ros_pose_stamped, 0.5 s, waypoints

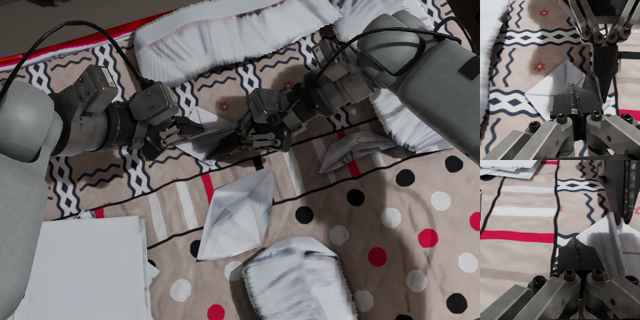R 536 -49 11, 5 87 -49, 100 -6 -1, 0. L 570 -43 42, 2 -71 -71, -100 -4 0, 0. Camera 125 81 998, 36 -15 -92, -39 -92 0
right_pose: {position: {x: 0.5363, y: -0.0494, z: 0.0113}, orientation: {x: -0.630, y: -0.592, z: -0.364, w: 0.347}}
right_gripper: {position: 0.0000}
left_pose: {position: {x: 0.5698, y: -0.0425, z: 0.0416}, orientation: {x: 0.666, y: -0.641, z: 0.275, w: 0.266}}
left_gripper: {position: 0.0000}

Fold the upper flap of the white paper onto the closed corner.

right_pose: {position: {x: 0.5339, y: -0.0563, z: 0.0146}, orientation: {x: -0.630, y: -0.596, z: -0.361, w: 0.344}}
left_pose: {position: {x: 0.5542, y: -0.0418, z: 0.0309}, orientation: {x: 0.665, y: -0.642, z: 0.274, w: 0.267}}
